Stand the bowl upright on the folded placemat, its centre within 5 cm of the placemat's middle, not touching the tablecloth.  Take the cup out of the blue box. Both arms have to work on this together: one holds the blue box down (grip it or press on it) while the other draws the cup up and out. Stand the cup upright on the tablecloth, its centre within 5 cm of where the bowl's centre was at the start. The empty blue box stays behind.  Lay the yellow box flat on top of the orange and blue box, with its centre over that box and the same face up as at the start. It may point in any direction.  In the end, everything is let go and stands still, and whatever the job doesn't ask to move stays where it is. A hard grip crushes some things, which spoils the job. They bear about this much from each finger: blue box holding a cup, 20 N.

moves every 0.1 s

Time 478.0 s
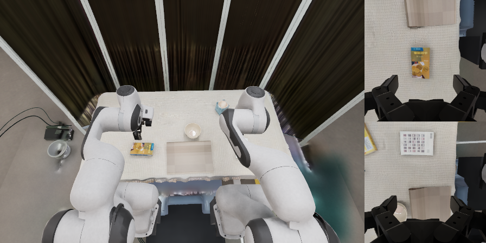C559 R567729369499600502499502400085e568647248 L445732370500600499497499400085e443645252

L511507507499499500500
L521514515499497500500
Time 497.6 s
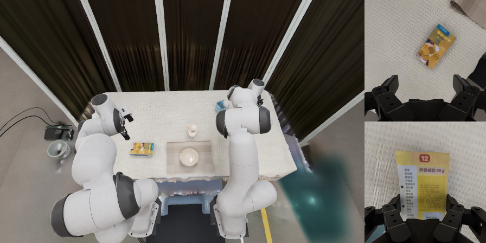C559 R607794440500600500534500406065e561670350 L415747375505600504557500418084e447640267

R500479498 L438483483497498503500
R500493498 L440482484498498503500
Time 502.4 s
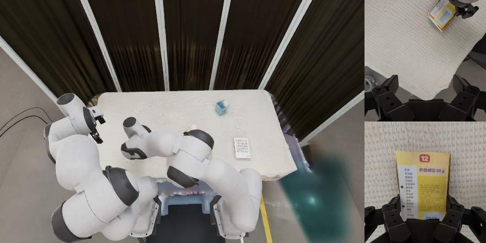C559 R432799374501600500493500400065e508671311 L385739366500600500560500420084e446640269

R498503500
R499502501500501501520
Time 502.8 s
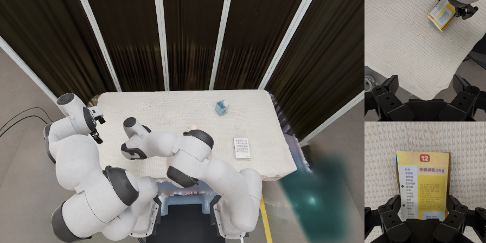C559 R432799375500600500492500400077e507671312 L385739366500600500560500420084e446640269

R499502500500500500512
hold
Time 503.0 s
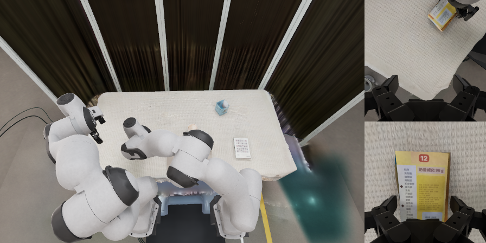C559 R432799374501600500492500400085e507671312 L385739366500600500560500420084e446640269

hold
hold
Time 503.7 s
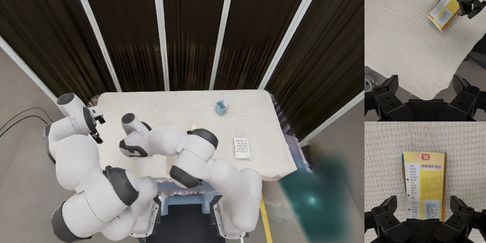C559 R432787375500600500492500400085e512665310 L385739366500600500560500420084e446640269

R525449496
R533456495
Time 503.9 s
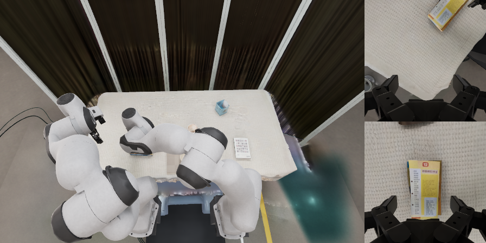C559 R437776375500600500492500400085e519658308 L385739366500600500560500420084e446640269

R530472496
R520480497
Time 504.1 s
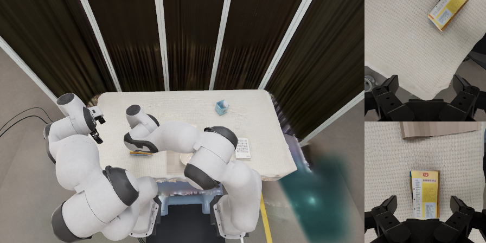C559 R443770374500600500492500400085e524653306 L385739366500600500560500420084e446640269

R508492498
R503499499
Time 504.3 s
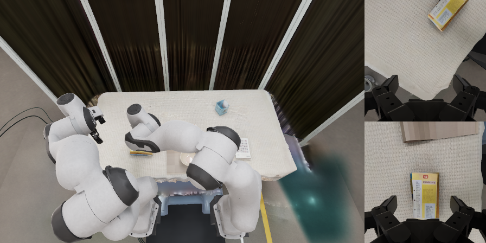C559 R444769374500600500492500400085e526652306 L385739366500600500560500420084e446640269

hold
hold
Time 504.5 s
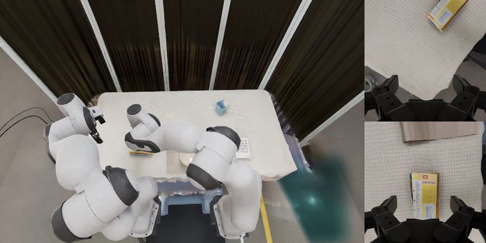C559 R444769374500600500492500400085e526652306 L385739366500600500560500420084e446640269

hold
hold
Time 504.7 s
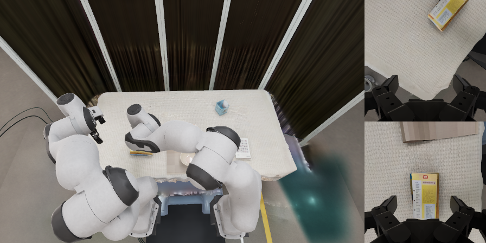C559 R444769374500600500492500400085e526652306 L385739366500600500560500420084e446640269

hold
hold
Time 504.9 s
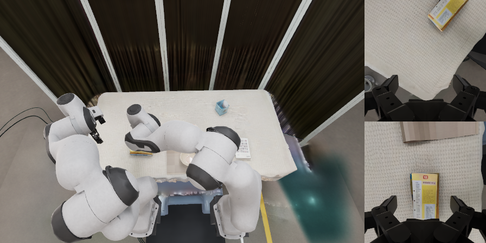C559 R444769374500600500492500400085e525652306 L385739366500600500560500420084e446640269

hold
hold
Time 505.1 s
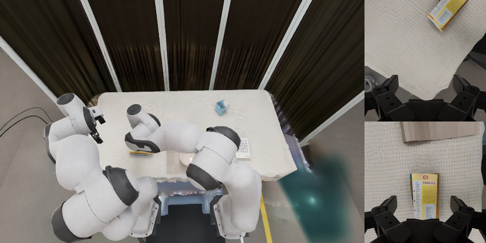C559 R444769374500600500492500400085e525652306 L385739366500600500560500420084e446640269

hold
hold
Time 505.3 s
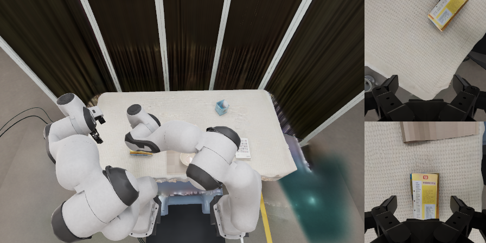C559 R444769374500600500492500400085e525652306 L385739366500600500560500420084e446640269

hold
hold
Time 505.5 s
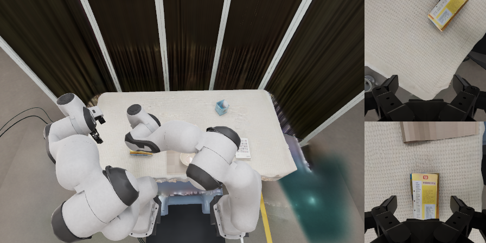C559 R444769374500600500492500400085e526652306 L385739366500600500560500420084e446640269

done
